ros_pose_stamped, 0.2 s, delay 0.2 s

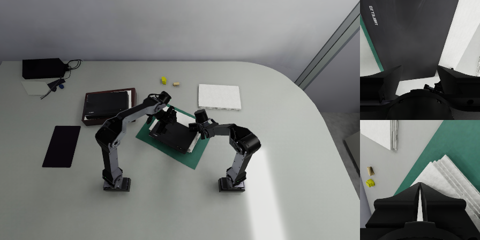R 353 -134 60, 63 13 -76, -75 -14 -65, 0. L 290 14 113, -3 -43 -90, 88 -43 17, 69. Camera -198 -16 1028, 50 -1 -86, 0 -100 1
right_pose: {position: {x: 0.3529, y: -0.1341, z: 0.0602}, orientation: {x: -0.725, y: 0.597, z: -0.216, w: 0.269}}
right_gripper: {position: 0.0000}
left_pose: {position: {x: 0.2904, y: 0.0141, z: 0.1131}, orientation: {x: 0.836, y: 0.501, z: -0.129, w: 0.182}}
left_gripper: {position: 0.0686}

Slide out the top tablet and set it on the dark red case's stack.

right_pose: {position: {x: 0.3511, y: -0.1350, z: 0.0582}, orientation: {x: -0.730, y: 0.597, z: -0.212, w: 0.255}}
left_pose: {position: {x: 0.2139, y: 0.0504, z: 0.1011}, orientation: {x: 0.816, y: 0.478, z: 0.136, w: 0.295}}
left_gripper: {position: 0.0517}
